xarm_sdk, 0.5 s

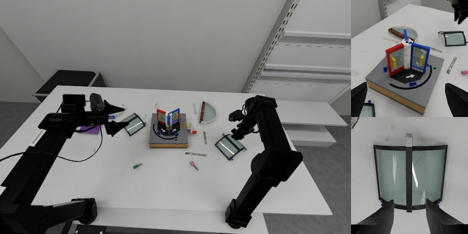R 345 -373 110, -1 4 -100, 57 -82 -4, 37. L 331 183 261, 47 -79 -40, -86 -52 2, 87. Camera -59 -33 739, 64 -1 -77, 2 -100 3
right.set_servo_cartesian([345.3, -372.8, 109.6, -178.0, -0.8, 35.0])
right.set_gripper_position(354)
left.set_servo_cartesian([330.9, 183.2, 261.1, 177.5, -66.5, -56.5])
left.set_gripper_position(843)

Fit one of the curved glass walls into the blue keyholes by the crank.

right.set_servo_cartesian([340.0, -372.1, 82.4, -179.3, 0.5, 35.0])
right.set_gripper_position(350)
left.set_servo_cartesian([330.8, 183.0, 261.1, 177.7, -66.6, -56.8])
left.set_gripper_position(848)
